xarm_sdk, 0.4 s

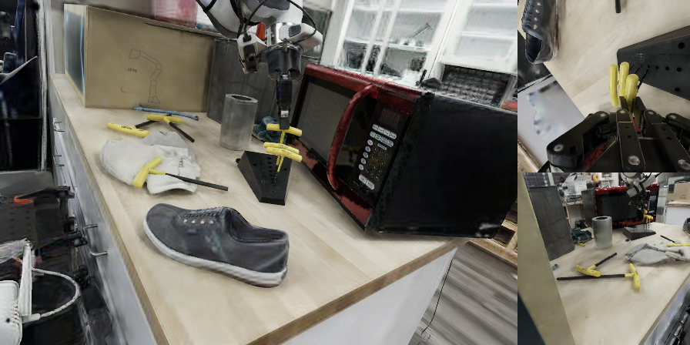R 609 -163 156, -17 -48 -86, 61 63 -48, 14. Camera 147 -654 305, 60 71 -38, 80 -58 18
arm.set_servo_cartesian([609.1, -163.2, 155.9, -151.0, 10.6, 142.1])
arm.set_gripper_position(132)

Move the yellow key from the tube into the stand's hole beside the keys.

arm.set_servo_cartesian([607.0, -161.5, 147.6, -151.1, 10.4, 142.0])
arm.set_gripper_position(0)
